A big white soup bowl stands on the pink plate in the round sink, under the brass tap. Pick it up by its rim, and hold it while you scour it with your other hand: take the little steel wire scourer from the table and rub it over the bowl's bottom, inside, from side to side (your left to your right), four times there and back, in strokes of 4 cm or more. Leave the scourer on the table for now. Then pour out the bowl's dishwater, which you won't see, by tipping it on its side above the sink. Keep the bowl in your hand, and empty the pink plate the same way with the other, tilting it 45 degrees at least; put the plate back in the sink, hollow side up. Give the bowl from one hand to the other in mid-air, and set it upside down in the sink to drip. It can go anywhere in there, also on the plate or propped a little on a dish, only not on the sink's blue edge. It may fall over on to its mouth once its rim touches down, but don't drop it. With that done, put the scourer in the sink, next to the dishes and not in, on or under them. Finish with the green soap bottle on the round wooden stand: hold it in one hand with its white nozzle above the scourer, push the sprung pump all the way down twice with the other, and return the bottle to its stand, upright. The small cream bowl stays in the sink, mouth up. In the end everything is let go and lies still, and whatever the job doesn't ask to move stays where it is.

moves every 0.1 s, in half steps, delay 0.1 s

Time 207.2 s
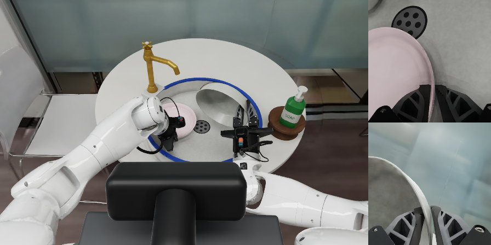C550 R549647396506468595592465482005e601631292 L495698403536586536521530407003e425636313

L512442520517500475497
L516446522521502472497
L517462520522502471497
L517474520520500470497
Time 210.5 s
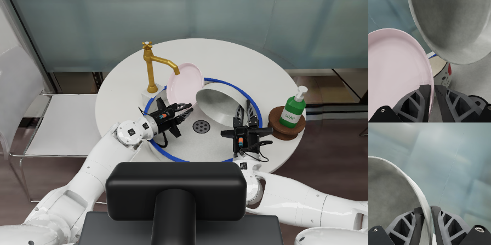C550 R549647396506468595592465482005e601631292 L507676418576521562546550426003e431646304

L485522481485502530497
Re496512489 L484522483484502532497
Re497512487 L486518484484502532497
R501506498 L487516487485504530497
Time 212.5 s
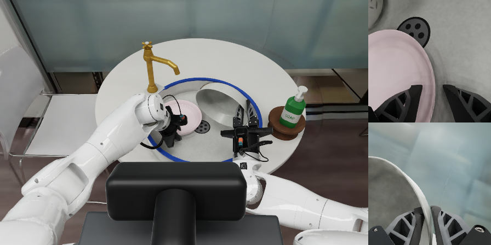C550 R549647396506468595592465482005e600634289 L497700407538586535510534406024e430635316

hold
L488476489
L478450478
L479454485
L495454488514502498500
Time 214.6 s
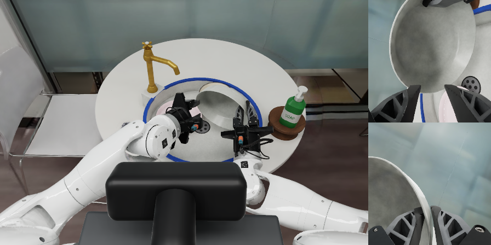C550 R549648396505476597591461485005e601633287 L514649396552535578511588453032e417644298

L514460485516504499500
L506478492509502500500
R500498500 L505484494507500499507
R500500500 L507480495507500499506
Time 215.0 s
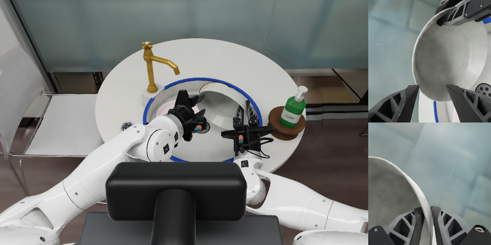C550 R549647396505476597591461485005e602633287 L516643394554528580511591460036e417644298

R500500500497500501496 L508478493507502499500
L508480493507502499500
L507482495507502499500e505506494
L504486496507500499500
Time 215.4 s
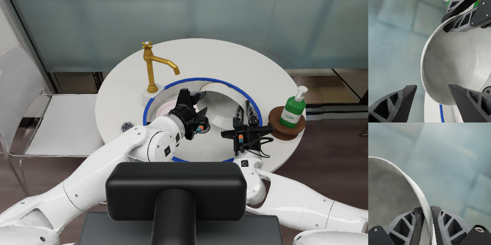C550 R549648396505477597591461486005e602632287 L517639393555524580511593464038e417644297

L504486496
L505486494504500500500
L504488496
L504492497
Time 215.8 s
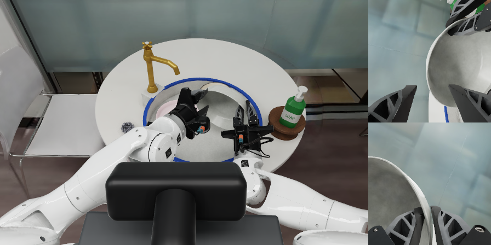C550 R549647396505477597591461486005e602632287 L518637392555522581512594467038e417645297

L500496500
hold
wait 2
L512502515
L522506531
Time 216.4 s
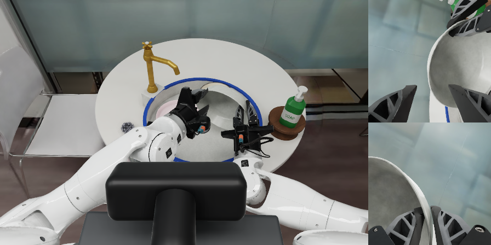C550 R549647396505477597591461486005e602632287 L518637393554522581512594467038e419645298

L529508540
L529508540
L529508540
L528506539
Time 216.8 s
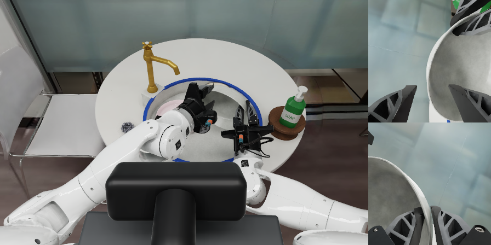C550 R549647396505477597591461486005e602632287 L524639401554522581512594467038e424645302

L518502522501500498461
L507500508501500498461
L502500501500500500476
hold
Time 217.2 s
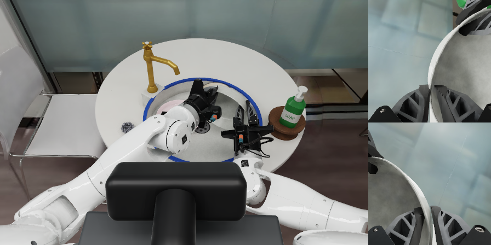C550 R549647396505477597591461486005e602632287 L526639404554521581512594468003e428645304

hold
hold
hold
R500500500500500500529
R500500500500500500529
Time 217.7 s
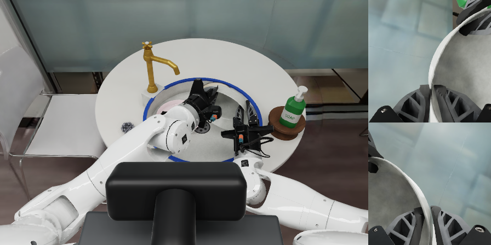C550 R549647396505477597591461486008e602632287 L526640404554521581512594467002e428645304

R501502498498500499520
R501506498 L499492502
R501508498 L499494502
R500508500 L499494502
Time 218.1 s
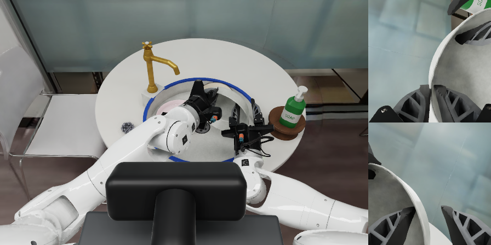C550 R549646396505477597591461486032e602632287 L526640404554522581512594467002e428645304

R500508500 L499496502
R497514470 L500496500
R497522440
R495526448
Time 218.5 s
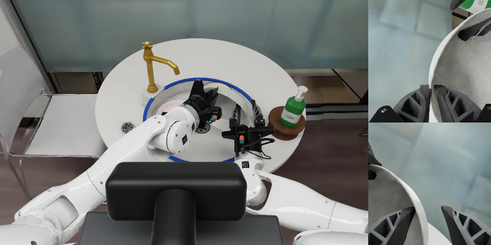C550 R549647390506476597591461485032e603632285 L526640404554522581512594467002e428645304

R498524454 L503506499514502498498
R501518449 L506516496526504497498
R502518461 L507544490529506501498
R503512481e503506477 L508552488533506501498
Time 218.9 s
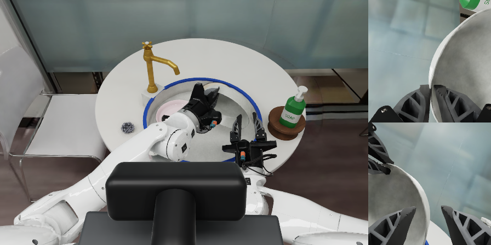C550 R549649383505476597591461485032e605631281 L527640404556509582513597480002e428647301

R502506492e498508481 L508550488530506502498
R501510494 L509548487523506503498
R497508496 L510534489518504500498
R499506497 L509526491513502500498
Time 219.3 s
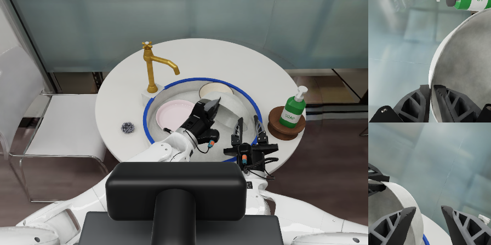C550 R549649381506477597591461485032e606632279 L529649401560491580512599502002e428650297

R499508497 L508520493511502501498
R499506497 L508516493509504500498
R501504498 L505516494509504500498
R501504498 L505514494509502500498
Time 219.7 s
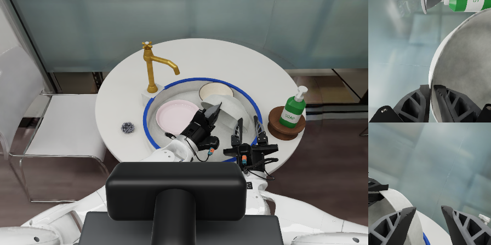C550 R549650381505477597591461486032e605632278 L530652400561485578512599509002e430651296

R501504498e497508487 L505514494509502500498e515508492
R499504497e497508487 L508514493509502500498
R499508497 L502510496
R498506499
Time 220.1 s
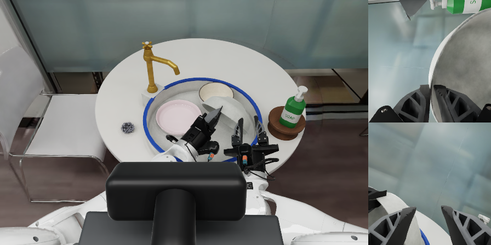C550 R550650381505477597591461486032e605633277 L530655399562481576512598515002e432652296

hold
hold
R500504500
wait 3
L502512501
L502526501498502499498
L501538503
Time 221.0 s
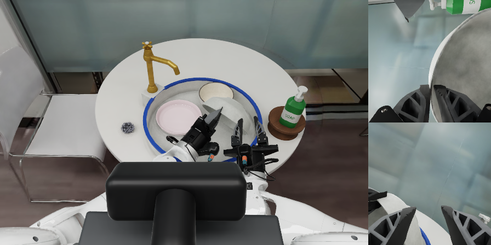C550 R549650381505477597591461486032e605633277 L531657399562481576513598515002e433652295

L501538503499502497498
L501522503499500497514
L501508503498500499508
L498506504
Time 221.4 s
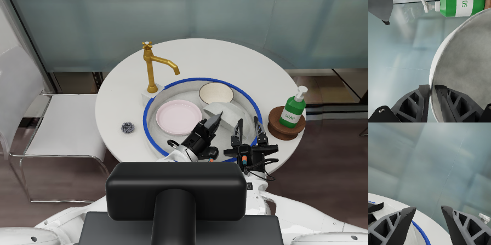C550 R549650381505477597591461486032e605633277 L531660399563479575515598515011e435652296

L496508503
L496508503
L496508503
L493508501490498511506
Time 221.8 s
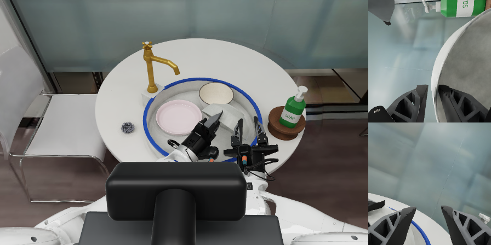C550 R549650381505477597591461486032e605633277 L531660399563479575515598515010e434652296

L490510497482498518506
L488504492479500519510
L488506489476500521507
L488508492476500521513
